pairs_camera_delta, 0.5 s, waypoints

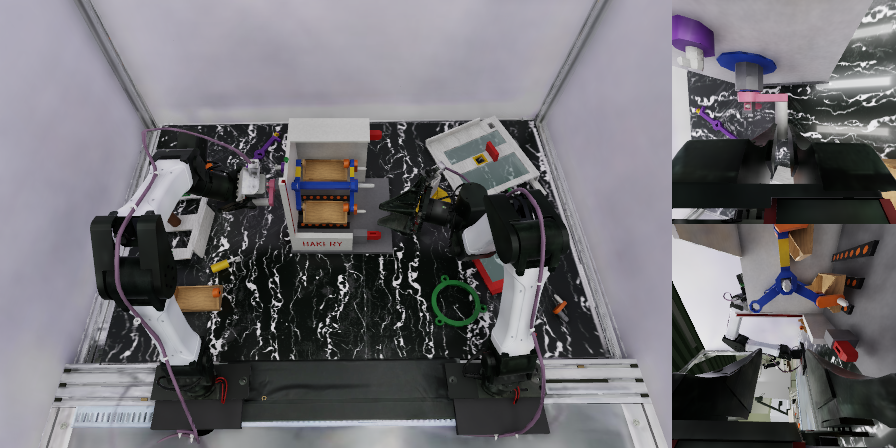R 113 -26 979, -95 -25 17, 2 50 86, 62. L -194 -53 1005, 73 19 66, -1 96 -27, 16. Camera 959, -1 -52 -86

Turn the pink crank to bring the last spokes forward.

R: position x=+0 y=+0 z=+0 rotation rx=-0.1 ry=+0.0 rz=-0.1 grip=+1 | L: position x=-1 y=+2 z=+17 rotation rx=+0.0 ry=-0.4 rz=+0.3 grip=-16
